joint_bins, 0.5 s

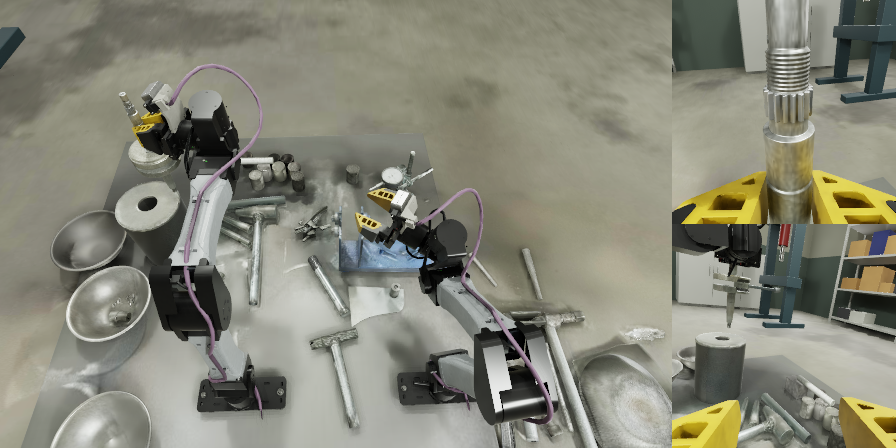R joints 7 67 30 55 -50 3, 302 -61 324, 51 84 19, 82 -54 18, 50. L joints -2 98 97 8 -78 6, 414 383 457, 24 97 2, 97 -24 1, 20. Camera -178 14 958, 57 -1 -82, -3 -100 -1

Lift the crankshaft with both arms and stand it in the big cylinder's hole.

70 97 136 73 87 122 136 159 149 142 144 129 135 0
